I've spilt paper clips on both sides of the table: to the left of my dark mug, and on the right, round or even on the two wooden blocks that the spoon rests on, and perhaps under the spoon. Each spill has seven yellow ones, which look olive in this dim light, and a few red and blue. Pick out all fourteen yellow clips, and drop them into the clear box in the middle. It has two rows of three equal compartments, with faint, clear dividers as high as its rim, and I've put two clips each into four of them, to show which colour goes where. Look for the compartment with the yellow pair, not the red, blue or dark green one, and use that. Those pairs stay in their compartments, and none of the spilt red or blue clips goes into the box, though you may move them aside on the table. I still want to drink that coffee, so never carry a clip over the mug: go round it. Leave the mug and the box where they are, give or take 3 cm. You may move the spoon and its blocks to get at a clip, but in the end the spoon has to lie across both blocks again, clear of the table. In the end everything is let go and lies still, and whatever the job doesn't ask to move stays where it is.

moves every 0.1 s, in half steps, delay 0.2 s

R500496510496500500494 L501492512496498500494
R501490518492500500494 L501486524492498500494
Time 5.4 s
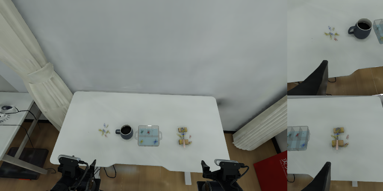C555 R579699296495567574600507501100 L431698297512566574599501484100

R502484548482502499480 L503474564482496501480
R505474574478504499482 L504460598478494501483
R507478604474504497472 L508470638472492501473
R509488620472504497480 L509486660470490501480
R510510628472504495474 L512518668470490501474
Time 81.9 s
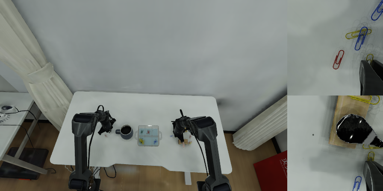C555 R557783359500600501530501405000 L435779365500600498566502575007

R506444492494498498500 L500482496
R506458490 L500482496
R506474492 L500482498
R504482494 L500484498
R504486494 L500486498
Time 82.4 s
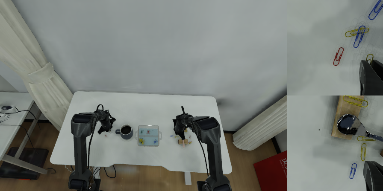C555 R558775359501600499531499405000 L435778365500600497566502575007

R504486494 L500492498
R504486496
R504486496
R504490496
R502494496
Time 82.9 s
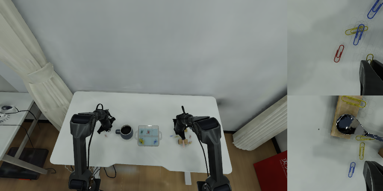C555 R558774359501600499532498405000 L435776365500600497566503575007

R502498496
R502500496
hold
hold
hold
hold
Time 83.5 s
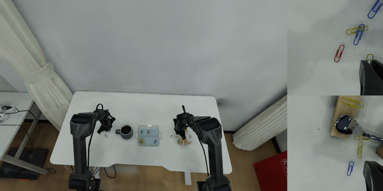C555 R558773358501600498532498405000 L435776365500600497566503575007

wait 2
R498512504502500502526 L502494490
R498526506504500502526 L503488480500502500494
R498540506504502502517 L512472453500514500494
R498550504 L521460435502526500494
R500550502504502500500 L541462430502534498494
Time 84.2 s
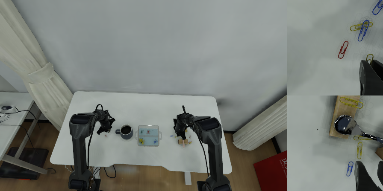C555 R558775359501600499532499405025 L435774360499600495566504575007

R500546504 L553470436504538498494
R498534506 L579482436504544498494
R500526504 L601492433506548498494
R500518504 L625498440506552498494
R498514506 L640500448504554498494
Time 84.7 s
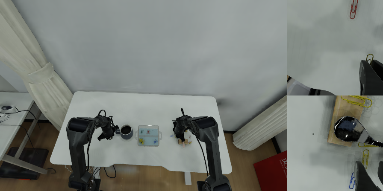C555 R558782358500600499531499405025 L446768344499600494583504556007

R498514506 L649500475504552498494
R500516506504500500500 L652500499504552498494
R498522506 L651504527504552500494
R498526506 L648506537500554502494
R500522504 L622510537500544502494
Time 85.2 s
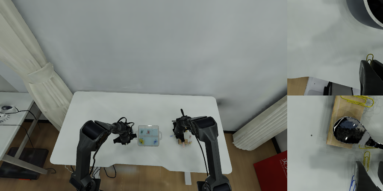C555 R558783358500600500531500405025 L476767340499600498597501522007

R500516504 L600514532498536502494
R498510506504500500475 L561532517498520502494
R498510506504500500475 L536546506498512502494
R500510504502500500489 L518552499498506500494
R500510502502500500493 L512548499
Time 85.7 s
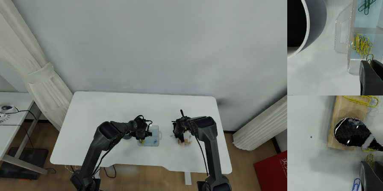C555 R558785358500600501530501405007 L493771347498600498600502502007

R500504502502500500493 L514532503500504498514
R500496502500500500493 L516518507502504496508
R500476502 L514508507
R500458500498498500493 L514506505
R500442502498500500493 L514492505
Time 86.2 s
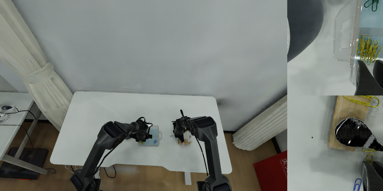C555 R558784358500600501530501405007 L493776345496600496600504500015

R500432498496500498493 L512478505
R502444496 L504464504
R502458494 L500450502
R500474494 L463458490502510498500
R500482496 L429474477500520500500
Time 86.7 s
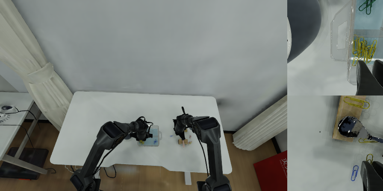C555 R558775359501600501530500405007 L494772347498600499600502499015

R500486496 L384492469498534502500
R500488496 L361498470500544500500
R500488496 L349498487502550498500
R500488496 L350498503504554496500
R500490498 L356496539504554496521
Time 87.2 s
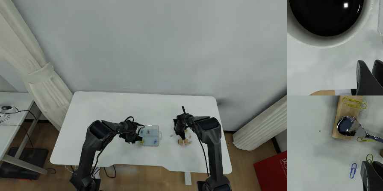C555 R558774359501600500530500405007 L471768340496600495598503478015

R498496498 L357496563504556498521
R498498498 L362496584504556498510
L366496598504556498500
L380502601502552498500
L388510591498550500500
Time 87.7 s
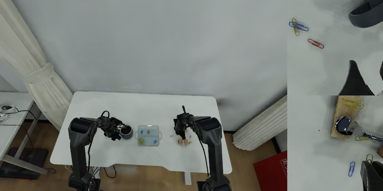C555 R558773359501600500530499404007 L441767353498600499583501444035

L417526566496540500500
L444536547496532498500
L475544521496520498500
L492544508496510498500
L500530502
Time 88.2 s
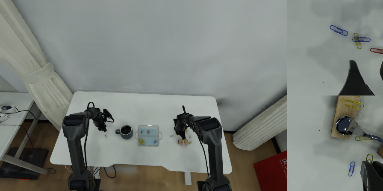C555 R558773359501600500530499404007 L424772368498600499565500424035

L502516504
L502508508
L502504510
L502504508
L502504506
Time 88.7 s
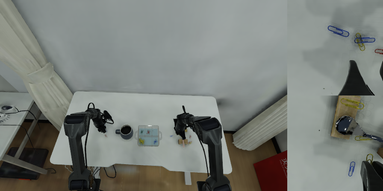C555 R558773359501600500530499405007 L424775367498600496564498423035

L502504502
hold
hold
hold
hold
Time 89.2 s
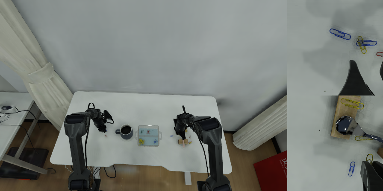C555 R558773359501600500530499405007 L424776367499600497564499423035

R492494494 L502512500500502500490
R483486487500498500493 L504524500500502500490
R458476466498480500493 L504536500502502500494
R436470449498464500493 L504542500
R405474426498446500493 L502530500
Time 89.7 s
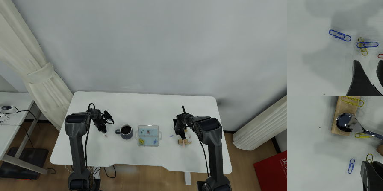C555 R556771357501600500533500406007 L424779367499600497564498423025

R386480413500434500493 L502518500
R372490408500428500493 L502508500
R366494412500424500493 L502506500
R357498434502424502493 L502506502
R352498451502424502493 L502508500
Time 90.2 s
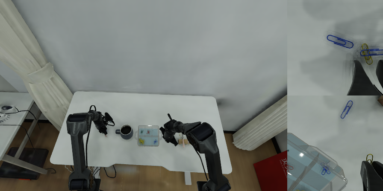C555 R532767340501600499571498430007 L424783367499600498564499423025

R349500483502428502493 L502512502
R356504502500430500493 L502514502
R385506529498440498493 L502510502
R412506550498448498493 L502508500
R443512565498458496493 L502508500502502500475
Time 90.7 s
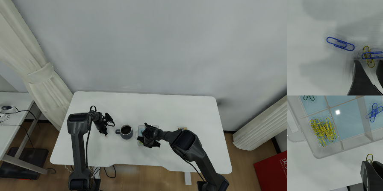C555 R501766337499600501597501475007 L424785367499600498564499423025

R461518572498464498493 L502508500502502500475
R480532555498478498493 L502508496500502500490
R494544536498490498493 L502508494500500500493
R497548516 L502498494498500500493
R498548506 L502490496498500500493
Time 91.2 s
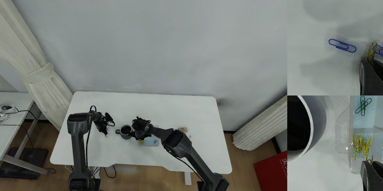C555 R492770348501600500600499498007 L424785368499600499563500422008

R498532506500500500514 L502470494
R494516508502500502508 L502450494496500500493
R492506510 L502446494
R492504510 L502454490
R492490510 L502472490
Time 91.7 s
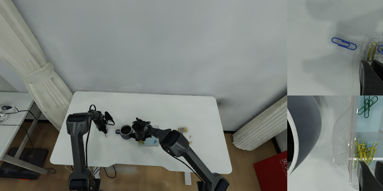C555 R493775347503600497600497498015 L424780369499600500563500422008

R492476510 L503484488
R502462510 L503490488
R508450510 L502490490
R549458512502502498500 L504492490
R585474514502502492500 L504492490
